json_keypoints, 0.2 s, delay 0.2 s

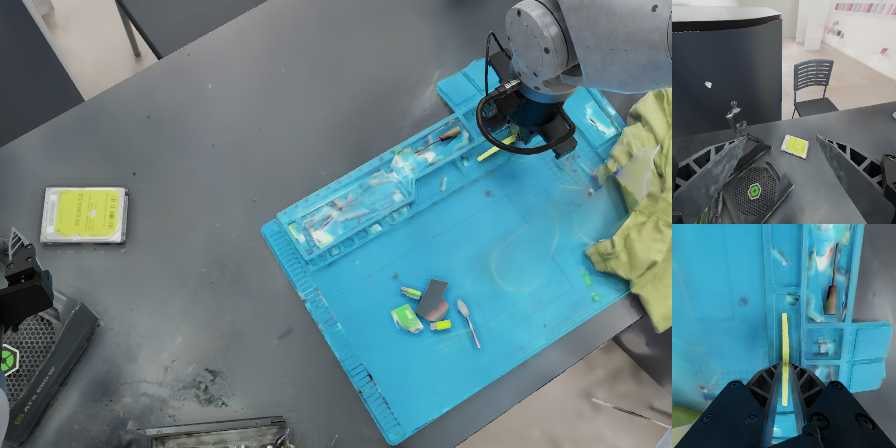R 400 -386 15, 0 0 -100, 100 2 0, 6. L 458 193 274, 80 -13 -58, -15 -99 2, 83. Camera 137 16 958, 27 -15 -95, -49 -87 0
{"right": {"points": [399.9, -385.8, 134.9, 386.8, -386.3, 14.9, 412.9, -385.9, 14.9]}, "left": {"points": [361.3, 209.0, 343.1, 450.4, 142.4, 274.8, 465.4, 243.9, 272.6]}}

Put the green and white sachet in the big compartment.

{"right": {"points": [401.0, -385.7, 132.8, 380.4, -386.3, 12.8, 421.5, -385.6, 12.8]}, "left": {"points": [361.3, 209.0, 343.1, 450.4, 142.7, 274.8, 465.3, 243.6, 272.6]}}
